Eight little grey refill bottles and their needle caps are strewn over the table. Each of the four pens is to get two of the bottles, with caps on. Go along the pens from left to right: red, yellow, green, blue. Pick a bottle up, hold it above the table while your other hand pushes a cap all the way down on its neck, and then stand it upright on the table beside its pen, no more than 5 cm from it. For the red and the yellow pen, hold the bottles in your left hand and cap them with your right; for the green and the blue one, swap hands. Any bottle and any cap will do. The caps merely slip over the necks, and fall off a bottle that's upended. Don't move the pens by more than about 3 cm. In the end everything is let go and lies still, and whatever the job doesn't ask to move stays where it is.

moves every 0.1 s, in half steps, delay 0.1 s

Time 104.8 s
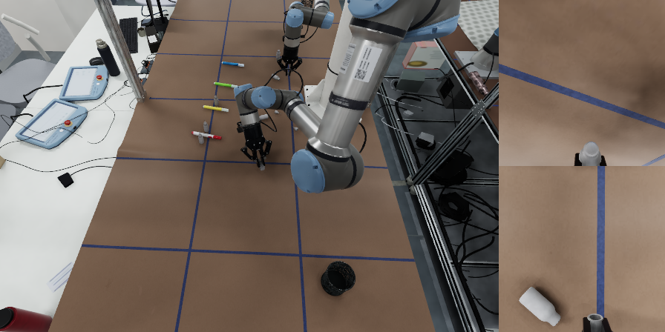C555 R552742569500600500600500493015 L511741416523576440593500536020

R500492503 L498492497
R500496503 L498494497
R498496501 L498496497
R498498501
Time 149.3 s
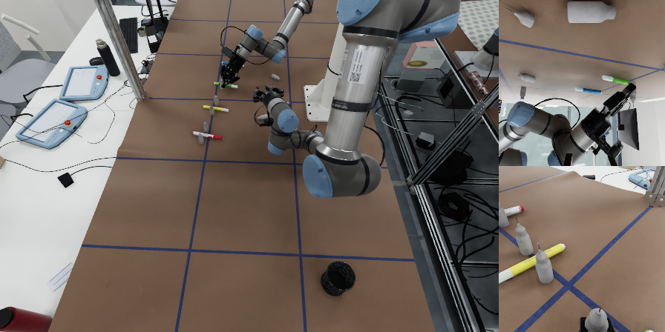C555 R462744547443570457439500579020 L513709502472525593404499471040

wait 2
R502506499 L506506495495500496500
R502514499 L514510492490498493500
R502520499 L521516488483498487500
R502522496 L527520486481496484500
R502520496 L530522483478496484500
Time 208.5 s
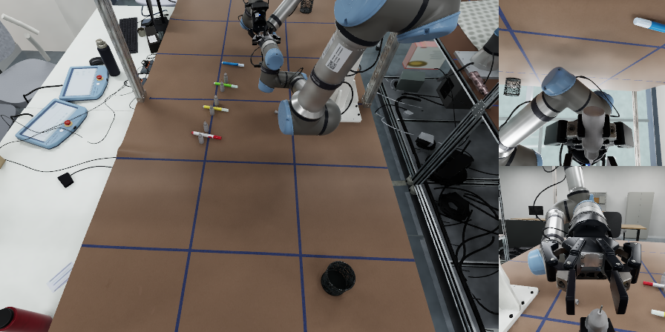C555 R518703577512528405401500488020 L517692583489520597401499489040

L496468495
L498476497
L496486498
L496490498
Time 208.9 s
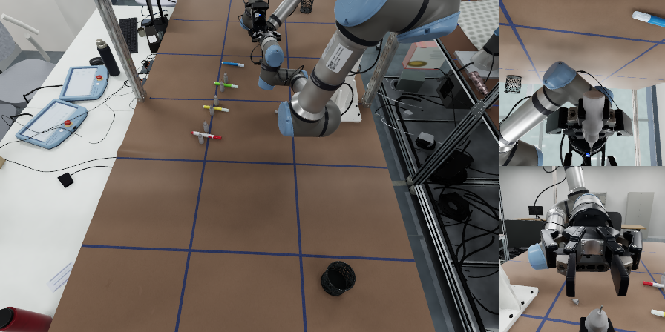C555 R518703577512528405401500488020 L517689582489520597401499489040

L497494500
L497496500
L497496500
hold
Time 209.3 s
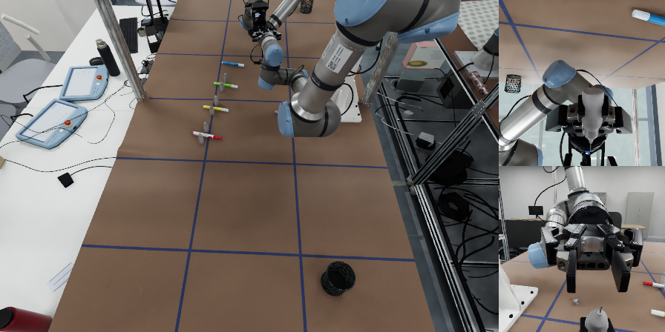C555 R518703577512528405401500488020 L517688582489520597401499489040

hold
R492504499502504499490
R468518493508514494490
R432538487513532488490
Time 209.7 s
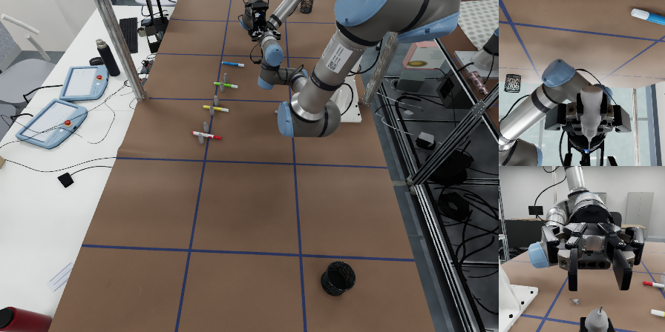C555 R517703576511528405401500488020 L517688582489520597401499489040

R395566487523550481490
R359598493532568477490
R333628511541580475490
R319652536548590478490
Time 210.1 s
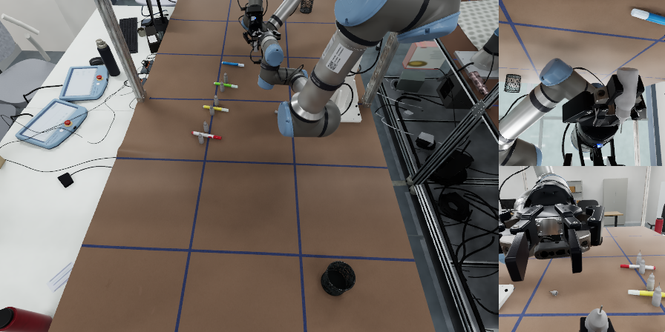C555 R506710575496536407401507507020 L517688582489520597401499489040

R321668567556592482490
R335670592557590486490
R358658607557580491490
R388634608551566495490
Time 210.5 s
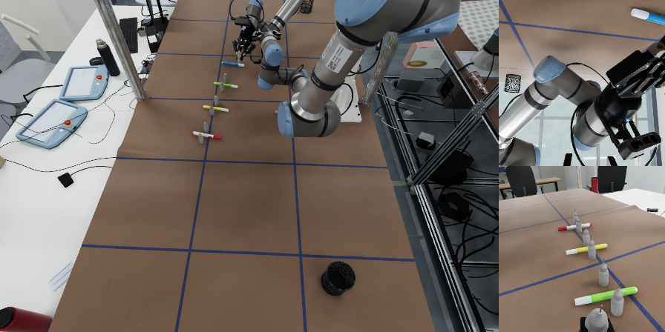C555 R484729581467556424412510546020 L517688582489520597401499489040

R421600589540550498490
R451564562526532499490
R474538536514518499490
R488518518507508500490
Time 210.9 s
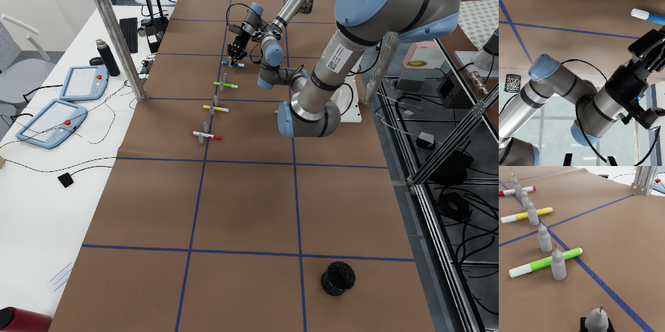C555 R473742592453569445425501566020 L517688582489520597401499489040

R496510508
R500506503
R501504502
hold
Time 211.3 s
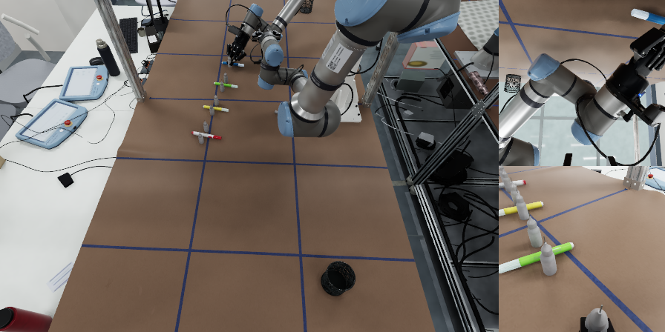C555 R471744594451570447426500568020 L517688582489520597401499489040

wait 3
R500506500 L501506492495500506500
R500512500 L503512483491502511500
R499518498 L505516476486504518500
R500520497 L506520471484504522500
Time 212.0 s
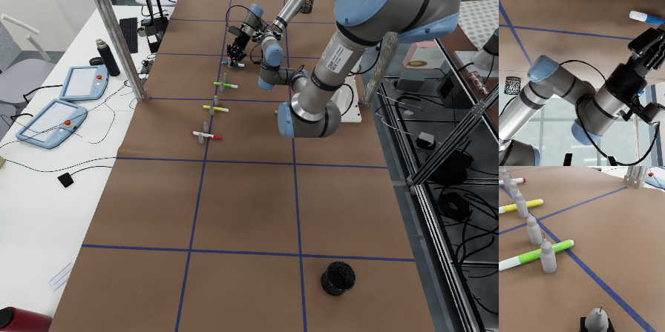C555 R472745594452570448426500568020 L517688581488522597401497489040

R499518496 L507522468482506523500
R499516498 L508522467480506524500
R499512498 L508522467480508524500
R499510498 L508522467480508524500
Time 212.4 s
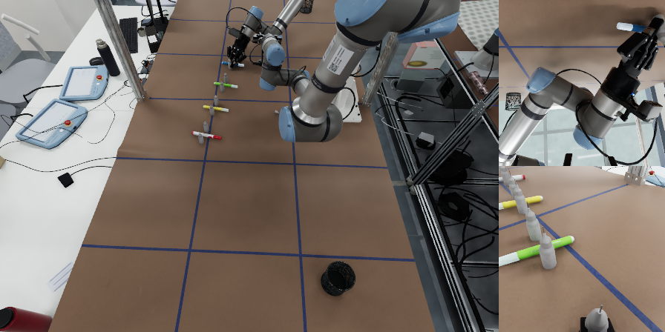C555 R472748594452570448426499567020 L518691578488528595401487492040

R499506498 L507522465480510524500
R499504498 L507522465479510522500
L507522465479510522500
L506522464479510522500
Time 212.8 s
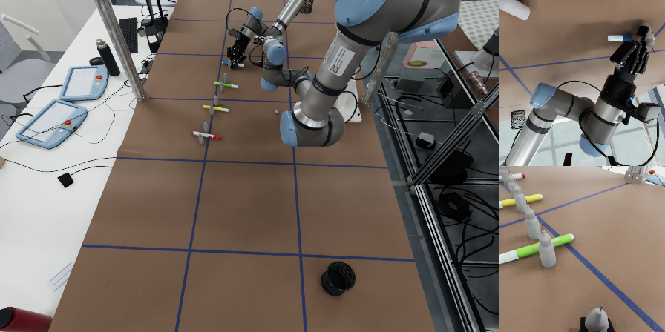C555 R472749594452570448426499567020 L519694574489534593403477497040

R499500498500502500514 L504520465479510522500
R499500498500502500514 L504520465480510524500
R499500498500502500514 L504520465482510523500
R500500497500500500514 L504520465482512523500
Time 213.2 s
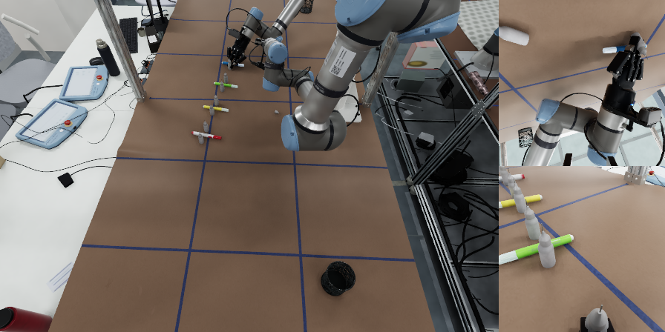C555 R472749594451570448426499568020 L520697570489541590405468503040

R502496499500500500514 L506522464481512521500
R499488498 L506522464481512521500
R499480498 L506522464481512521500
R500476500 L504522465481512521500
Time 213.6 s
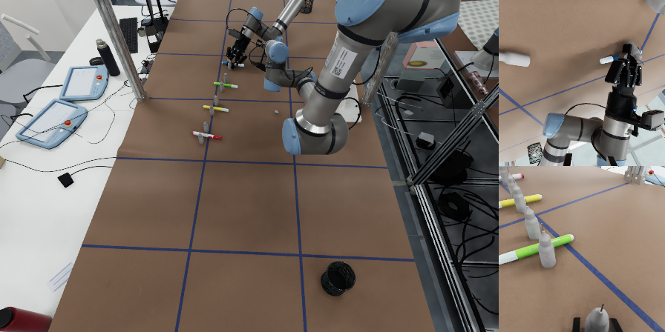C555 R472748594451570448427499568034 L521700566490547587409460511040

R498472501 L504520465481514521500
R498470501 L505520467481514521500
R498470501 L507520465480516520500
R498470501 L506520464480516520500
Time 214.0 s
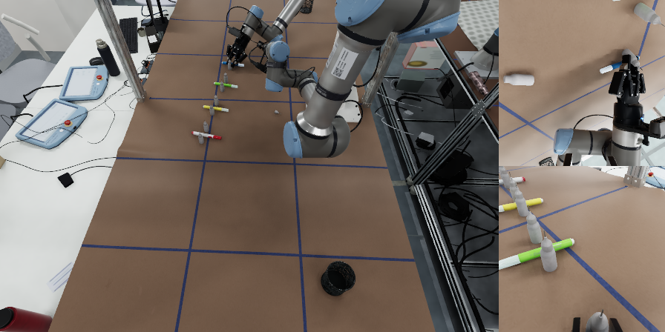C555 R472746594451570448426499568034 L522702562490553584414453519040

R498468501500500500513 L506522464480516520500
R498468501500500500513 L504522465480516520500
R497468500500500500513 L504522465480516520500
R497470500500500500513 L504520465480516520500
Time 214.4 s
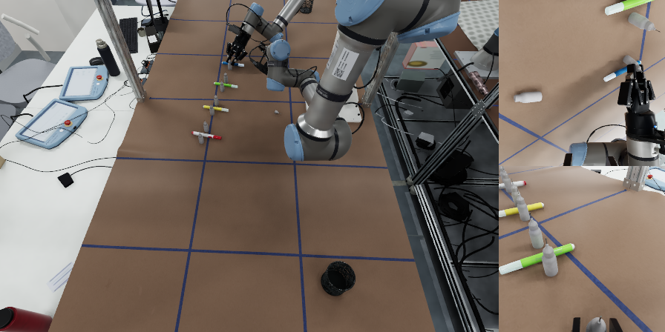C555 R472742594451570448426499568037 L523705557491560580419449529040

R497470500500500500507 L504520465480516520500
R498470501 L506520464480516520500
R503468500514494505500 L506520464481518518500
R509468499527486510500 L507522465481518518500
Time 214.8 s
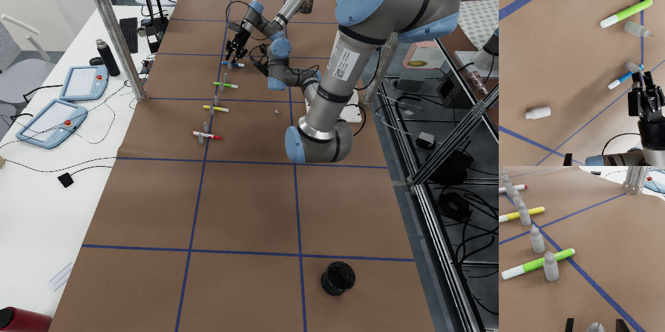C555 R472739594451570448426499568047 L523708553491566575426445539040

R512466496539478516500 L509522464481518518500
R515468497547474518500 L508522467483518517500
R514476495538478515500 L506516474485514513500
R514476495539478514500 L505514476487514512500
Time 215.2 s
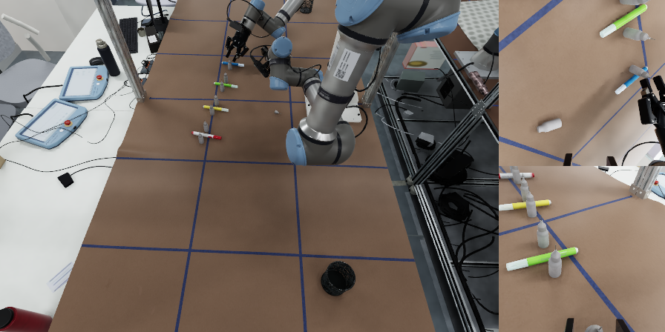C555 R473736594451574454422486561047 L524710549491570570434443549040

R514478495538480512500 L505514476487514509500
R514480495535480512500 L506512478487512509500
R514480495534480510500 L506512478487512509500
R512480496533480508500 L505512479490512510500
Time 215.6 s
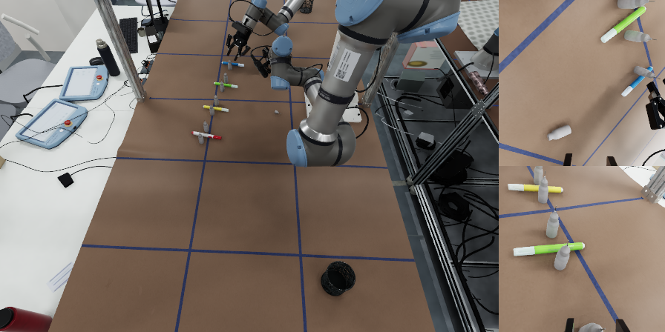C555 R475733593451578462418473551047 L525712546492574567439443555040

R512480496530480508500 L505512479490512510500
R510482497529482506500 L504510482491510509500
R510484497526484506500 L503510483490510507500
R509486499524486505500 L502508486492508506500
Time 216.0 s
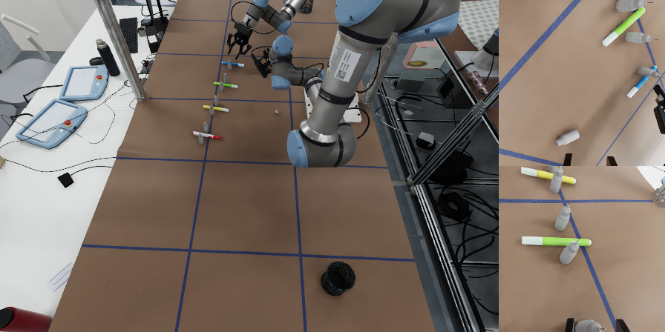C555 R476731593451581469416464540047 L526714544492577564444444561040

R509486499522486504500 L502508486492508506500
R508488497520488503500 L503506488494508505500
R508488497517488503500 L502506489494508505500
R505490496517490503500 L502504489495506504500
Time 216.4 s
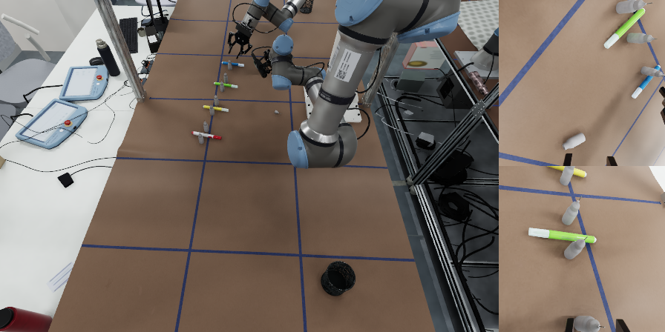C555 R477730593451583474414459531047 L526715542492578562447444564040

R505490496514492502500 L501504492495506504500
R505490496511492502500 L501504492497504502500
R505490496511492502500 L501502492497504502500
R504492495511492502500 L501502492497504502500
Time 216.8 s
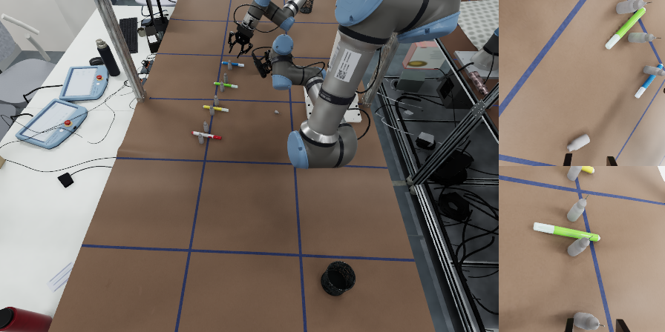C555 R478729593451584478413457525047 L526716541493580560450445567040

R504492495511492502500 L501502492495504504500
R502492496511492502500 L501504492495504504500
R502492496510492500500 L501504492495504504500
R503490498510492500500 L500504493495504504500
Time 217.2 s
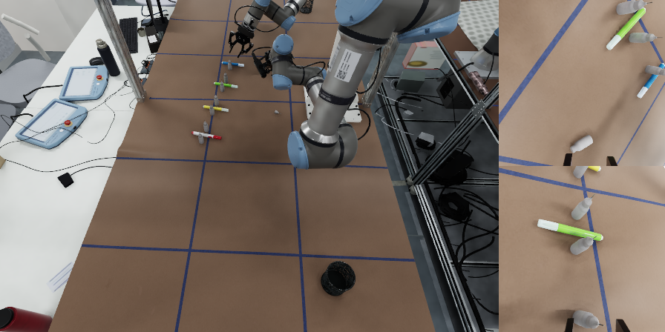C555 R479728592451585480413455520047 L526716540493580559452446569040

R505490496510492500500 L500504493497504502500
R505490496511492502500 L501502494497506502500
R505492496511492502500 L501502494497504502500
R502492496508494501500 L501502494
